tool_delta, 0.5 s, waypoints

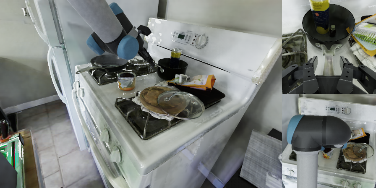R 58 246 685, 60 76 24, 37 0 -93, 47. Camera 350, 3 54 84, 100 -5 0

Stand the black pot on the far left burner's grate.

R483500524500499500501
